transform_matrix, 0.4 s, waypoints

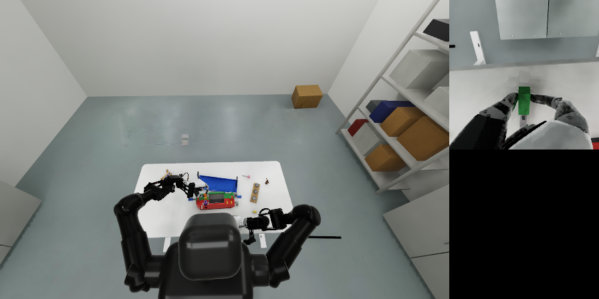R 231 -119 24, 8 1 -100, 5 100 1, 13, tips -1 129 191, -1 165 211, -15 121 160, -37 126 155, -59 132 151. L 405 48 131, -44 -47 -77, 74 -68 0, 14, tips 6 110 200, 7 160 212, 18 115 159, 40 119 155, 62 123 151. Camera -51 -45 1141, 63 -3 -77, -3 -100 2
right matrix: -0.996 0.053 0.078 0.231 0.053 0.999 0.006 -0.119 -0.077 0.010 -0.997 0.024; gripper: 0.013; thumb: -0.001 0.129 0.191; index: -0.001 0.165 0.211; middle: -0.015 0.121 0.160; ring: -0.037 0.126 0.155; little: -0.059 0.132 0.151
left matrix: 0.517 0.736 -0.437 0.405 0.564 -0.677 -0.473 0.048 -0.644 -0.002 -0.765 0.131; gripper: 0.014; thumb: 0.006 0.110 0.200; index: 0.007 0.160 0.212; middle: 0.018 0.115 0.159; ring: 0.040 0.119 0.155; little: 0.062 0.123 0.151

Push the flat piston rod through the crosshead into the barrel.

right matrix: -0.974 0.068 -0.214 0.241 -0.002 0.951 0.308 -0.018 0.225 0.300 -0.927 0.058; gripper: 0.000; index: -0.001 0.164 0.211
left matrix: 0.517 0.736 -0.437 0.404 0.564 -0.677 -0.473 0.048 -0.644 -0.002 -0.765 0.131; gripper: 0.000
